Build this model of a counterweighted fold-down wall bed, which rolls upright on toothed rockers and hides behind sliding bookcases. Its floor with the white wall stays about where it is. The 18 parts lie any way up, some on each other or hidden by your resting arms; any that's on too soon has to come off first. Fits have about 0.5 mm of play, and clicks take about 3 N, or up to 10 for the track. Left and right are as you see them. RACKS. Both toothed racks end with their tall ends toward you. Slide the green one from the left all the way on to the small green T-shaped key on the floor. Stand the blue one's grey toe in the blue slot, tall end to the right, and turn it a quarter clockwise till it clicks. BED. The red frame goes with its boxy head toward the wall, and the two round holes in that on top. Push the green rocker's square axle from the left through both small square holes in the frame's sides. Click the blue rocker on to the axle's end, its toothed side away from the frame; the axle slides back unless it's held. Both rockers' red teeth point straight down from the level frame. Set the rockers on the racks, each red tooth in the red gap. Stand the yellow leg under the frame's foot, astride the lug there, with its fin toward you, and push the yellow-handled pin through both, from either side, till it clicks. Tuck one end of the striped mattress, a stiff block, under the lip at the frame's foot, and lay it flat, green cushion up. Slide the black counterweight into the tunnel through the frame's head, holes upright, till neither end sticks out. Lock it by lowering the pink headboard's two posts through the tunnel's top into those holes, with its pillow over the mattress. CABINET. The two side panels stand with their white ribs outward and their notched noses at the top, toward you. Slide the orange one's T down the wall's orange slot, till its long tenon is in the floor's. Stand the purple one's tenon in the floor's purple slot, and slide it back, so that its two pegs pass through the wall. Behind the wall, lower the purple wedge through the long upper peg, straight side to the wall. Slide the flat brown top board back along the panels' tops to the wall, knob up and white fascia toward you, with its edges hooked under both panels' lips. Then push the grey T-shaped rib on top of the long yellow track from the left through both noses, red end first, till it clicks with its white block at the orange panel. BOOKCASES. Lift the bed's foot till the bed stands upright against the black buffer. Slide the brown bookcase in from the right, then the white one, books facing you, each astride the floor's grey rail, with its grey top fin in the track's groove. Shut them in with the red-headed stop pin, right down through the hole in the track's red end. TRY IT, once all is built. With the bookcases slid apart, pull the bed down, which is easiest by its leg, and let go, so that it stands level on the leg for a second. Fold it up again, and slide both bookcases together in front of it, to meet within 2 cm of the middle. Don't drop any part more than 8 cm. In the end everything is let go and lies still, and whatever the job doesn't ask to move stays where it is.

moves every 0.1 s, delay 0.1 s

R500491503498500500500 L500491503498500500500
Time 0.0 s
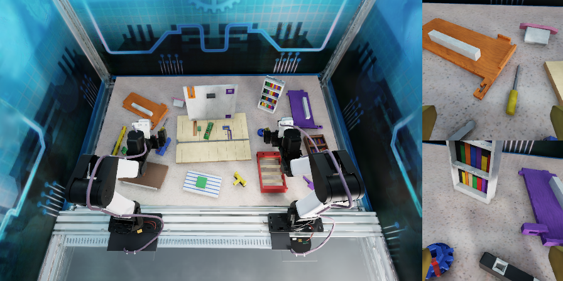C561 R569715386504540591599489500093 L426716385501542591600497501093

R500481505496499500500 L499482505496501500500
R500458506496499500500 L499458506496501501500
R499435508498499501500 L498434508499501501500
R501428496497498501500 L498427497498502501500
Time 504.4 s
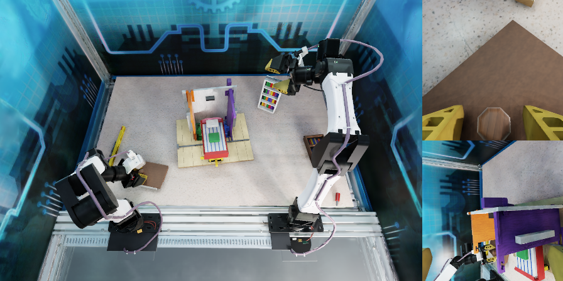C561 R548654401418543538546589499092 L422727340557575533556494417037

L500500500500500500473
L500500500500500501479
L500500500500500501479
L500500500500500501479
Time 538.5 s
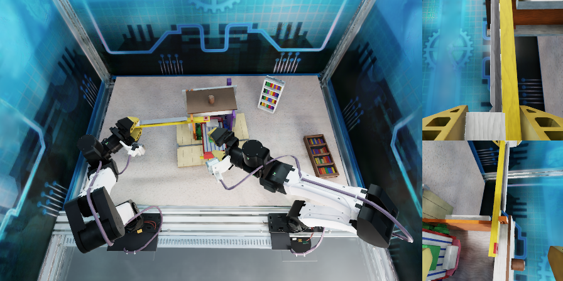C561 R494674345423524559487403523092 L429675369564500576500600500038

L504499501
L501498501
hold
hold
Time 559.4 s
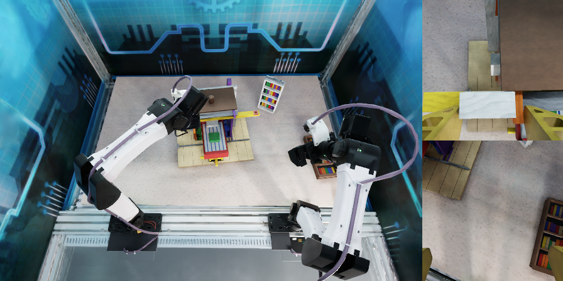C561 R572673340476581553591501541092 L470676371495581558599498510048

L496500499500499502495
L496500499500499502495
L496500499500499502495
L496500499500499502506
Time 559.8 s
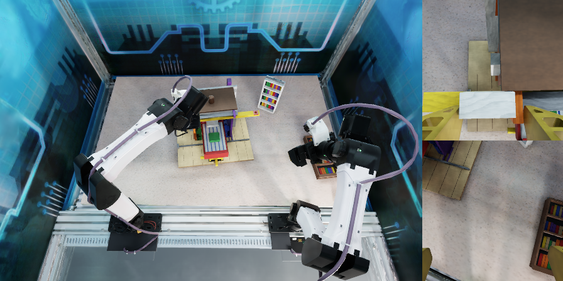C561 R572673340476581553591501541092 L470676371495581558599498510048

L496499499
L497499499
L497499499
L497499499
L497499499
L497499499
L497499499
L497499500
L497499500
L497499500
L497499500
L497499500500499502524
L497499500500499501524
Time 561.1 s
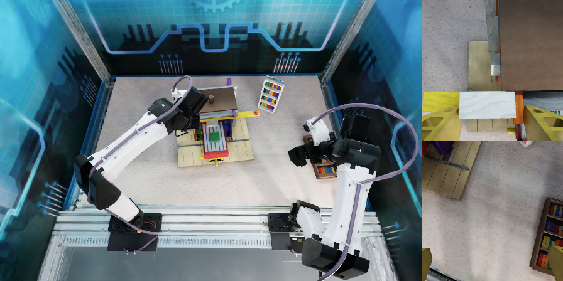C561 R572673340476581553591501541092 L470676371494581558599499511052

L501500501500500500514
L507502502500502497500
L508502502500502496500
L508502502500502496500
L507502502499502497500
L507502502499502497500
L507502502499502497500
L507502502499502497500
L507502502500502497500
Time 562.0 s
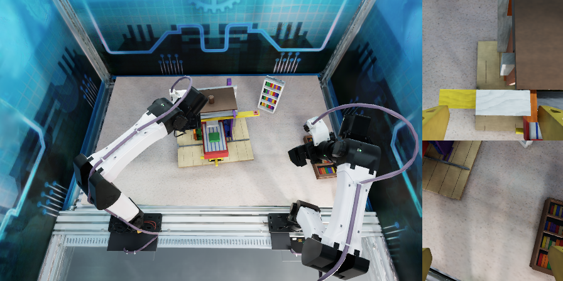C561 R572673340476581553591501541092 L467675370490581558599503513071

L506502502500502497500
L506501502
L504502501
L502502500
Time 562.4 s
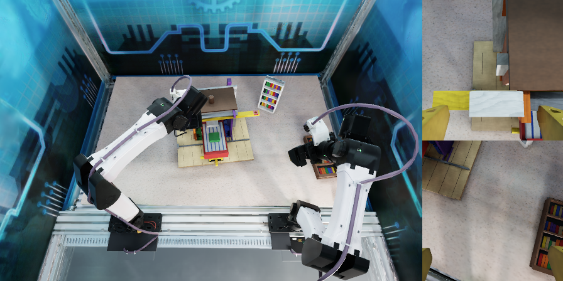C561 R572673340476581553591501541092 L469675371493581558599500512071

hold
L499502499
L499502499
L499502499
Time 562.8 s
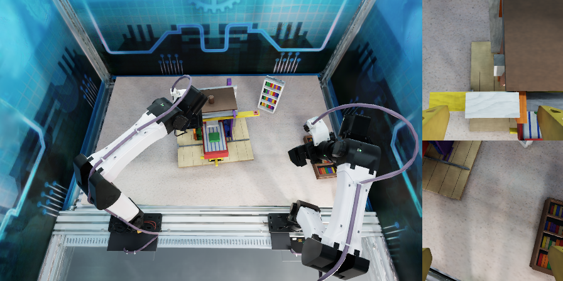C561 R572673340476581553591501541092 L469675371494581558599500511071

L499502499
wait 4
L499494495
L499490490499499501500
L498482485
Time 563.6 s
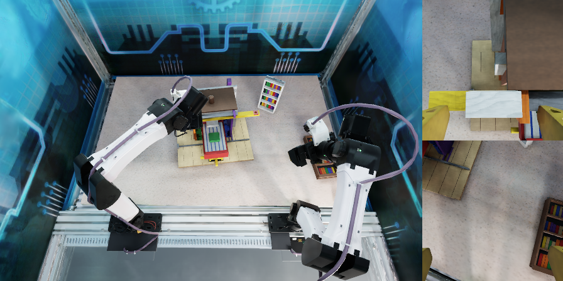C561 R572673340476581553591501541092 L469676371493582557599500511071

L497475482500497501500
L502472479502496501500
L504473477503495503500
L511497480507492508500
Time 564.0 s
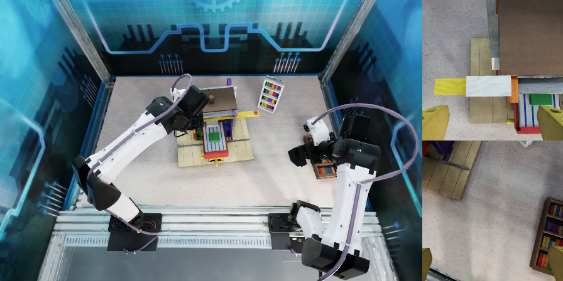C561 R572673340476581553591501541092 L471670367495582558599499511071

L516520484509488512500
L520541485513487516500
L521550486516486517500
L526551479528489514500
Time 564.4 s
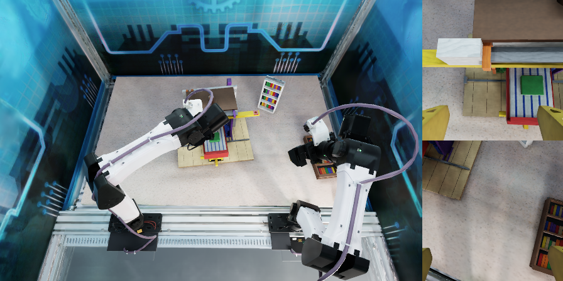C561 R572673340476581553591501541092 L479676359485577562599507515071

L534546474539493510500
L538547469542499503460
L540547470543503496460
L530545481532504492475
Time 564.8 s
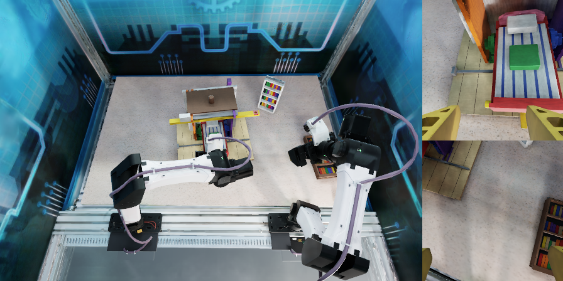C561 R572673340476581553591501541092 L491697346477556580597516517043

L524543490522504490495
L518539496515503489500
L515539497511503490500
L510534495509504493500
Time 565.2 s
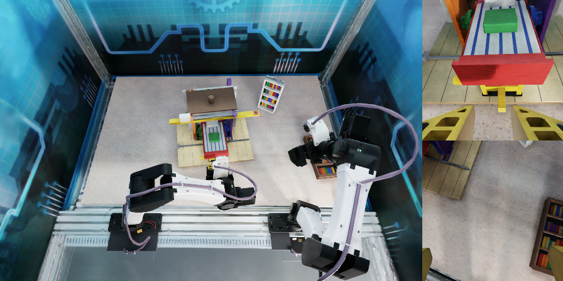C561 R572673340476581553591501541092 L497714341484543589599506515028

L506529493508504496500
L504515496507503499500
L503505499507502501500
L501499500506501502500
